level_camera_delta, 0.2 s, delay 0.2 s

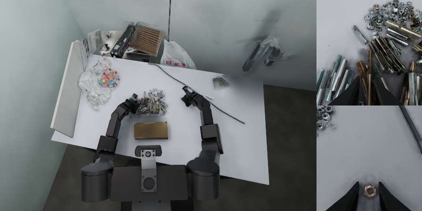R 168 1130 565, -43 76 49, 76 1 65, 29. L -169 1123 520, 45 67 59, 79 1 -62, 21. Camera 1144, -2 91 41, 100 2 0

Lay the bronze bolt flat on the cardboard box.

R501501500500500499499 L506497502501501499499
